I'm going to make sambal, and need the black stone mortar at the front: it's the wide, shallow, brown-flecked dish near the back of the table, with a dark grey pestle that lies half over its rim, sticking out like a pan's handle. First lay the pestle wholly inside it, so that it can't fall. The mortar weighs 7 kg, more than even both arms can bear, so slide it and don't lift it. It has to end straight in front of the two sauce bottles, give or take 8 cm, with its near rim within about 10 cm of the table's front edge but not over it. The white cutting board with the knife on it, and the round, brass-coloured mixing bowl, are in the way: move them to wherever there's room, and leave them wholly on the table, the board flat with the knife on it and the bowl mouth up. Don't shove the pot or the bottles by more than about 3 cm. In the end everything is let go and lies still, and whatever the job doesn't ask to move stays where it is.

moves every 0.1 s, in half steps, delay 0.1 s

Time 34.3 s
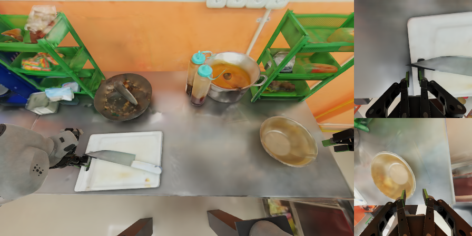C561 R650628288471595510590531468053e596494222 L394656278500600500600500502031e417496219

hold
R498506499
R496510498
R498510499
R498510499
R498510499
R500508500
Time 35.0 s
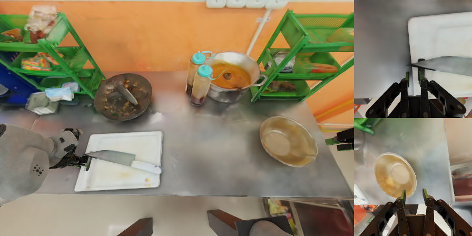C561 R650626288470595511589532468053e596493219 L394656278500600500600500502031e417496220

R502508501
R503506503
R503506503
R504506502
R506506502
R506504502
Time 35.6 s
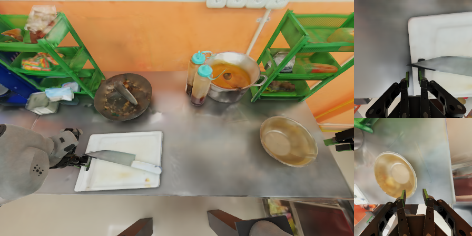C561 R649626288470595511589532469053e596493219 L394656278500600500600500502031e417496220

R504502502
hold
R501498503
R501496503
R501496503
R501496503 L503500499500500500469
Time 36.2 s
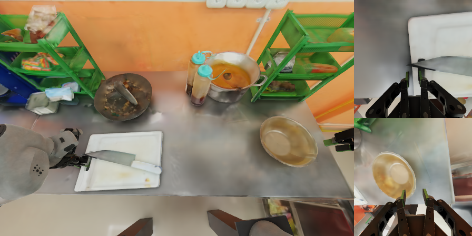C561 R650627288471595510590531468053e596493220 L394656278500600500600500502031e417496220

R501496503 L503500499500500500469
R501496503 L503500499500500500470
L500502496498500499483
L498502495498500499483
L498502495498500499483
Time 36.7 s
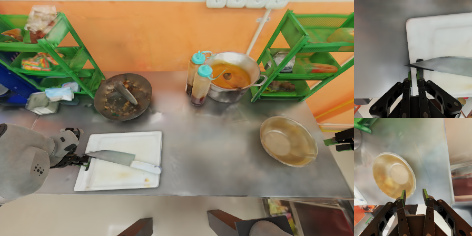C561 R650627288471595510590531468053e596493220 L395656278500600500600500502017e417496219

L498502495
L498502495
L498502495
L498502495
L498486495
L498470495
L498470495
L498470495
L493470497
L488470497
L477470499
L465470501
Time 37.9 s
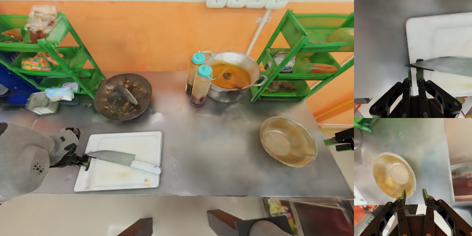C561 R650627288471595510590531468053e596493220 L395656278500600499600500502017e417496219

L449470503
L437470507
L425472510
L417476512
L408480514
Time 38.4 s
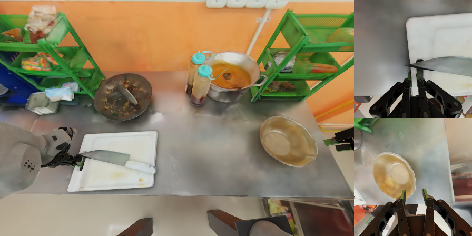C561 R650627288471595510590531468053e596493220 L387654278500600498600500503017e415496219

L400484518
L393490519
L390494522
L416496520
L416498520
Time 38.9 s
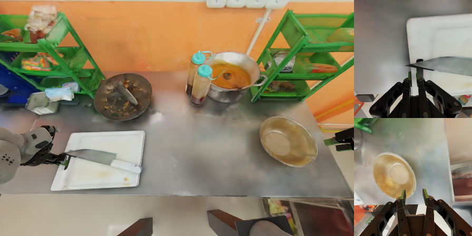C561 R650627288471595510590531468053e596493220 L371652279499600499600501503017e411497220

L412496520
L430494519
L416494520503504497490
L409494521
L427492520
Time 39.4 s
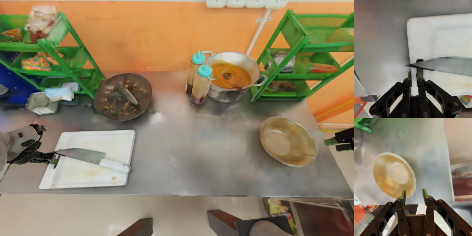C561 R650627288471595510590531468053e596493220 L358653281499600498600501502017e405500223

L416492520
L412494520
L428492518
L418494521
L411494522
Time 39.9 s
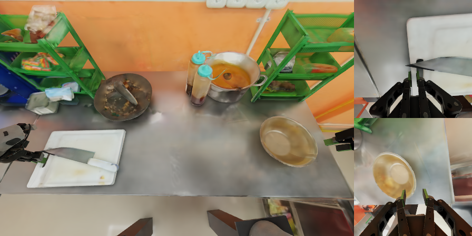C561 R650627288471595510590531468053e596493220 L346653282499600498600501502017e401503225

L427492520
L417492523
L411492522
L426492522505504498490
L424492523505504498490
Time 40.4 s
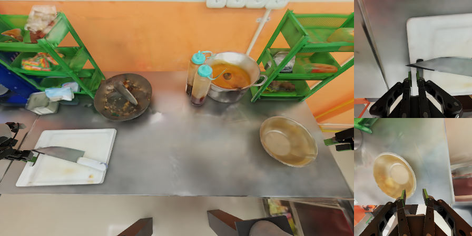C561 R650627288471595510590531468053e596493220 L332653283499600498600501502017e395507228

L429494521505504498490
L432492520503504497490
L447492519503502497490
L452492517505502498490
L456492517506502496490
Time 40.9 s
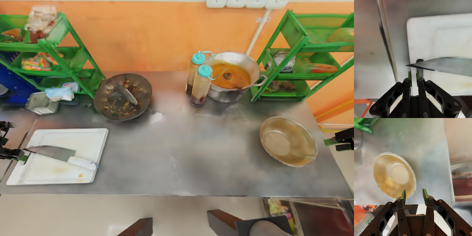C561 R650627288471595510590531468053e596493220 L323653284499600497600501501017e391510230

L459490516506502496490
L466496514506502496490
L474500515505502498490
L483502515505502498490
L486504514505502498490
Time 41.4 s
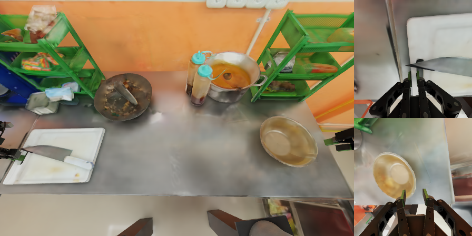C561 R650627288471595510590531468053e596493220 L319654285499600497600501501017e389512231

L486508514505502498490
L488510514505502498490
L488506514507502499490
L488504514507502499490
L488504514507502499490
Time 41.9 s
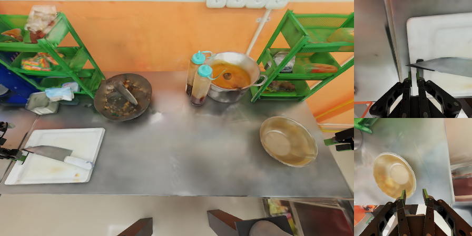C561 R650627288471595510590531468053e596493220 L319656285499600497600501501017e388513231

L488504514507502499490
L488504514507502499490
L488504514507502499490
L488504513507502499490
L489504511
L493504508
L498504506
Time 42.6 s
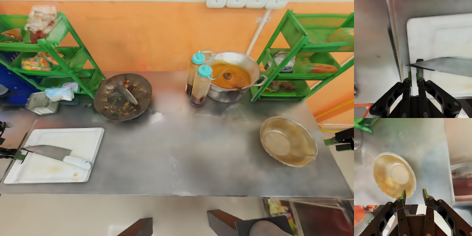C561 R650627288471595510590531468053e596493220 L318656286500600500600500500017e387513231

L500504504
L501502503
L501502503
L501502503
L502502501
L502502501
L502502501
L502502501
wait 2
L502502501500500500514
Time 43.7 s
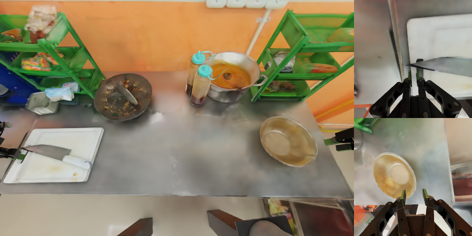C561 R650627288471595511590531468053e596493220 L317656286500600500600500500017e387514231

L502502501500500500509
L502502501500500500509
L504502500
L505500493
L506498491
